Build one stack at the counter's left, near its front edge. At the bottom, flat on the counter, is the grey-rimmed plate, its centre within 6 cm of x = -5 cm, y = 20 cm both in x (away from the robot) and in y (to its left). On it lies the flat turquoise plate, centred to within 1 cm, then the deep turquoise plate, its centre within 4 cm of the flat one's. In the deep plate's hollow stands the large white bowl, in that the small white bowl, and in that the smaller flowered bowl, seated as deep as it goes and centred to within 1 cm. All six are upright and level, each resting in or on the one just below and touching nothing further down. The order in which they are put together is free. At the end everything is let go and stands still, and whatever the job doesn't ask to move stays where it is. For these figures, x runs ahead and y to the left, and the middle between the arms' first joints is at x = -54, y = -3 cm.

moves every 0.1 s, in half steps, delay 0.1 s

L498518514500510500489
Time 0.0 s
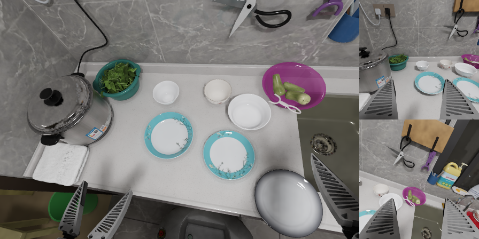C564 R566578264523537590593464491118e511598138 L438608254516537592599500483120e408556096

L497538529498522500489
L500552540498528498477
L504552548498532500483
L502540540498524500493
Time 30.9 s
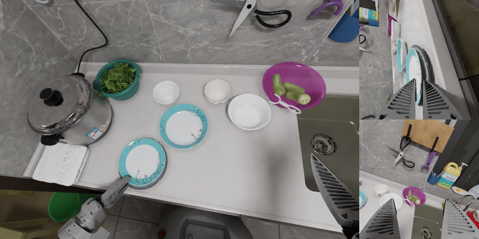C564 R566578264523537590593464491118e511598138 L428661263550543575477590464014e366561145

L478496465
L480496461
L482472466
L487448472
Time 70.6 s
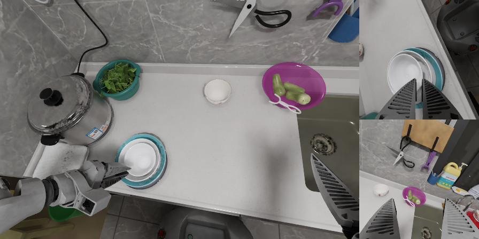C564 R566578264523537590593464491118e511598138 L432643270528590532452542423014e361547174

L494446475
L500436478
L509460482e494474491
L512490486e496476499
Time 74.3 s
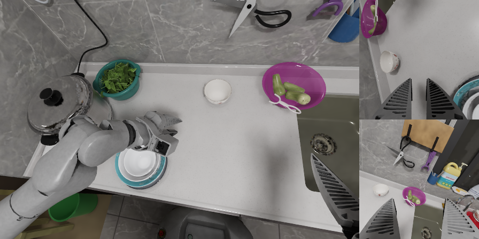C564 R566578264523537590593464491118e511598138 L481639308533585542454553429036e387564220

L549492567507498503500
L535488551507498503500
L532492550507500503500
L537498557505500503500e550484545
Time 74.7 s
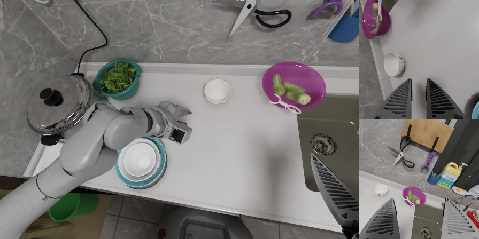C564 R566578264523537590593464491118e511598138 L489639317533584542455553429036e396563228

L551498563505500503500e561480551
L536488549
L541492542504500501500
L548502545
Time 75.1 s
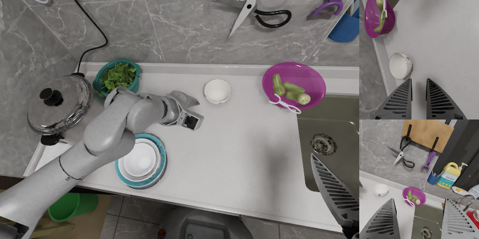C564 R566578264523537590593464491118e511598138 L497640326531584544454554429036e405561235

L553498550
L537494543505500503500
L526504536505500503500e540482522
L518514534505502503500e533484517
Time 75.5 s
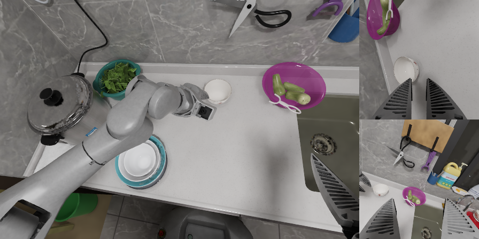C564 R566578264523537590593464491118e511598138 L505642333531584544454554429036e415560239

L514514526
L517514516
L516514510
L513510508502500502500
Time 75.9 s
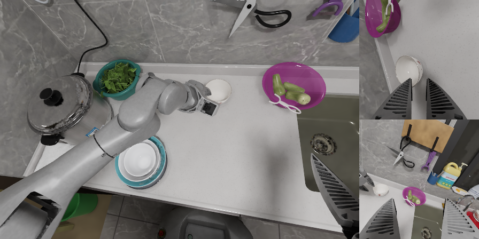C564 R566578264523537590593464491118e511598138 L508644337530584545454554430036e420558241

L511508506
L505508507
L502508510
L504508510
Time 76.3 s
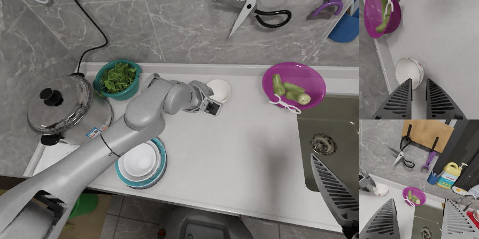C564 R566578264523537590593464491118e511598138 L510646338530584545454554430036e423558242

L506506509
L503502508
L501500504
hold
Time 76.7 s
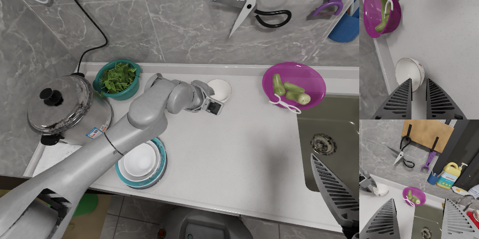C564 R566578264523537590593464491118e511598138 L511647339530584545454555430036e424558242

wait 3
L499500504
L497498505
L496498503
L496500503
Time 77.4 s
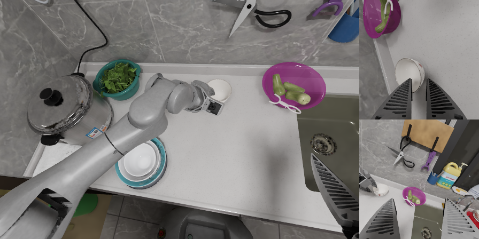C564 R566578264523537590593464491118e511598138 L511647338530584545454555430036e424558242

L496500503
L496500503
hold
hold
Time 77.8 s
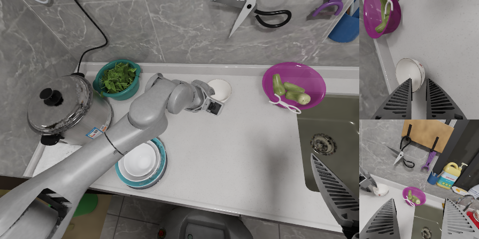C564 R566578264523537590593464491118e511598138 L511647339530584546454555430036e425558242

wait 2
L503514506
L508528513
L517532516
L519530515
L515524508
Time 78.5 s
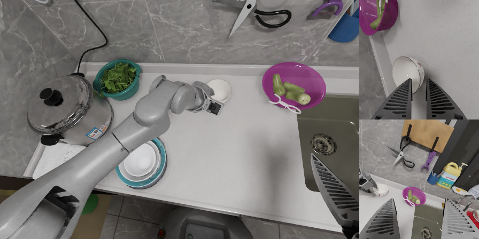C564 R566578264523537590593464491118e511598138 L511653342529584546453554430036e430558243

L512520502
L510510500500502498464
L510502498498502498464
L508498499498500498483
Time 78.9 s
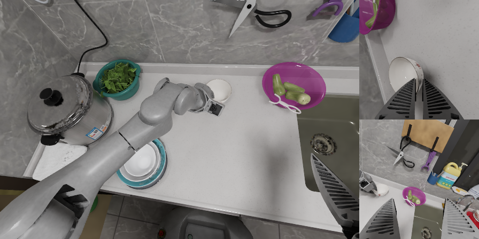C564 R566578264523537590593464491118e511598138 L512656343529584546453554431003e433557243

L510496496
L509498494
L508498497
L506480497
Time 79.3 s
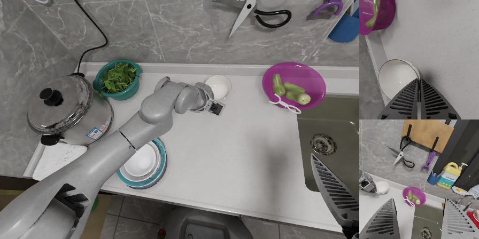C564 R566578264523537590593464491118e511598138 L512656343529584546452554431003e433557243

L504460497
L504436499
L502426502
L504450501
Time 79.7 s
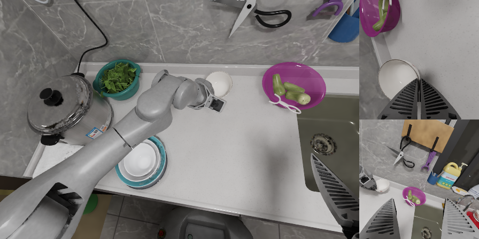C564 R566578264523537590593464491118e511598138 L513646342529584545452554430003e430555244

L504480501
L501498496
L503498495
L503500495
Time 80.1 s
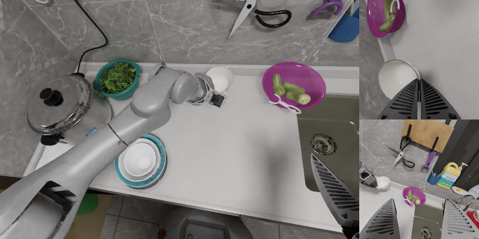C564 R566578264523537590593464491118e511598138 L512643343529584546452554431003e429554244

L503500495
hold
hold
hold
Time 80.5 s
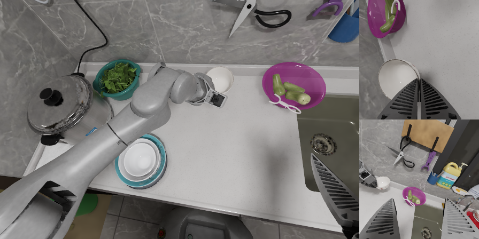C564 R566578264523537590593464491118e511598138 L513643342530584545453554430003e427554244

hold
L488488488
L476474478
L458476466
L447482458
L447490460
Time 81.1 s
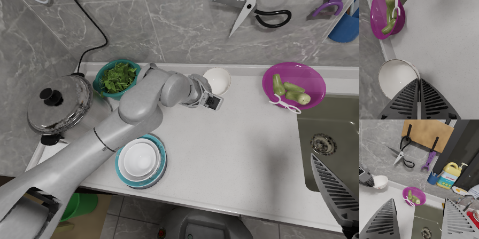C564 R566578264523537590593464491118e511598138 L507638336530584545453554430003e418556241

L445494460503500504497
L442494455
L440496457
L437496460e433490472
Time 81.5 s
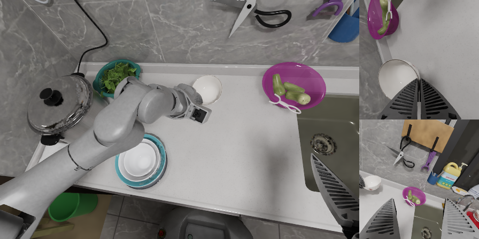C564 R566578264523537590593464491118e511598138 L498636326530584545453554430003e405558236

L436496456e432484470
L440494455
L440494455502498502497
L441498451
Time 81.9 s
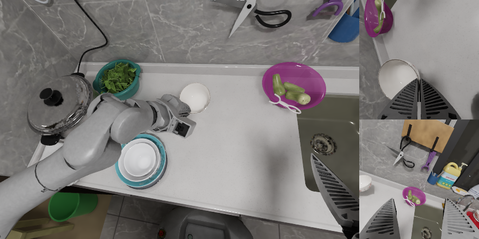C564 R566578264523537590593464491118e511598138 L486634317529584546453555431003e392555230

L443500448
L441498451e445470462
L441498449e447464460
L440496455503498504497
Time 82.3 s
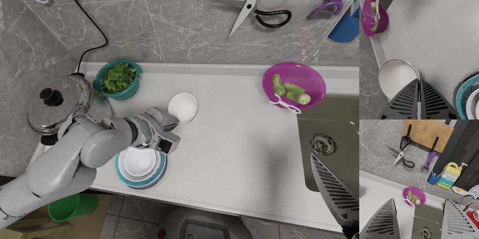C564 R566578264523537590593464491118e511598138 L476633307529584546453555431003e381551221

L440496453
L441498449
L441500451
L439500449499500504497
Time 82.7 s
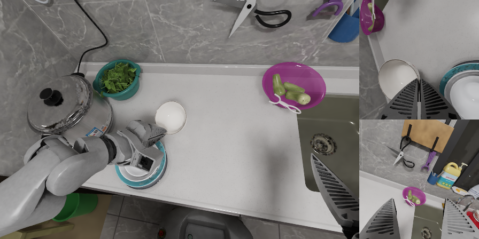C564 R566578264523537590593464491118e511598138 L466632298528583547453555431003e373543212

L439498449497500507497
L444498452497500505497
L449498458495500505497
L449498460493500507497e484470454
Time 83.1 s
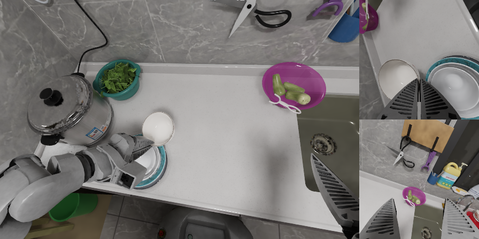C564 R566578264523537590593464491118e511598138 L455631288526586545452551429003e367533203

L456494463491502508497e488496451
L453526435481502509497
L446542414474500512497
L442542416474500512497
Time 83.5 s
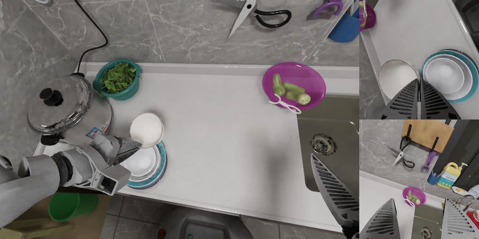C564 R566578264523537590593464491118e511598138 L447626283521589541449546427003e365530196

L444536426474500512497e492516475
L441542422472500515497e493524483
L465518461485500510497
L476526492495500507497
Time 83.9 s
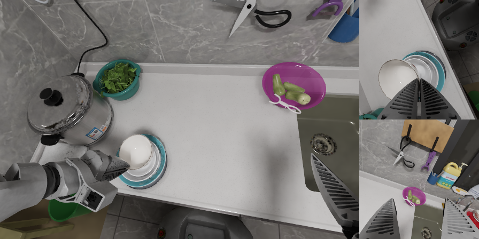C564 R566578264523537590593464491118e511598138 L438631270514596525447529421003e364533192

L480540499499500504497e498530502
L485544506e498546498
L493552507
L496538513
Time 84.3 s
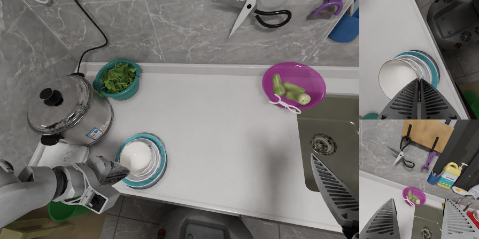C564 R566578264523537590593464491118e511598138 L436641267513597522447526419003e364537192

L495518521507502503497
L493510519505502503497e502528500
L493508517e501528496
L496506513
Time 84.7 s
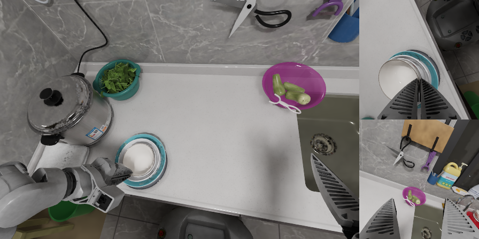C564 R566578264523537590593464491118e511598138 L436645268513597522446526420003e364541193

L494502511
L492500511505500503516
L492500511505500503516
L492500511505500503513
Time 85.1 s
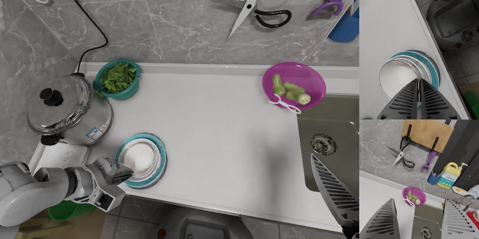C564 R566578264523537590593464491118e511598138 L436645268513597523446526420017e364542193

L492500511
L495500507
L497500505
hold
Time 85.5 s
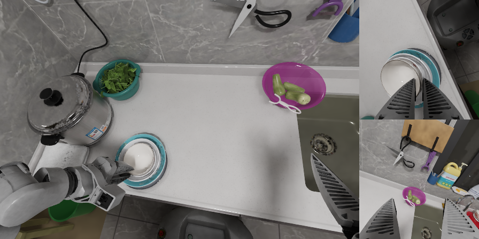C564 R566578264523537590593464491118e511598138 L435645270512596524446527420018e364542192

L497482496
L494464491
L495456479498502498506
L498460464493502497506
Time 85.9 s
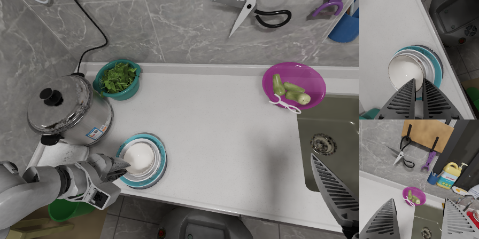C564 R566578264523537590593464491118e511598138 L433636272511595529446530421020e363539190

L499450454492502499532
L501434455491500497530
L502426461493500497540
L500430460491502497530
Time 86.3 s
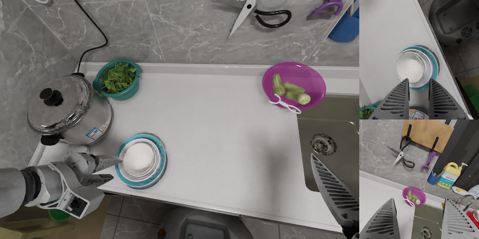C564 R566578264523537590593464491118e511598138 L432620269511595529446531421063e362535185

L502474459490502500517
L504518461488502500500
L508514476491502497500
L508504485
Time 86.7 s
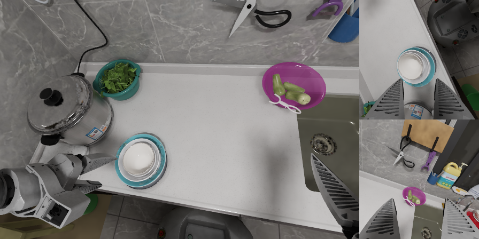C564 R566578264523537590593464491118e511598138 L431616266511596526446528421079e362528182

L508504487
L508504487
L507502493
L503500495
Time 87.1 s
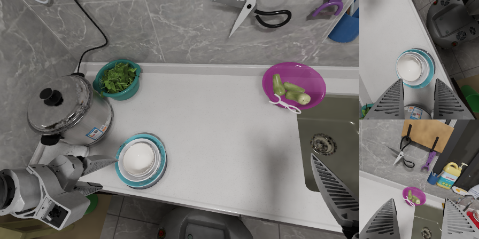C564 R566578264523537590593464491118e511598138 L431617264512596525446527421079e362528182

hold
hold
hold
L512516502502492498484
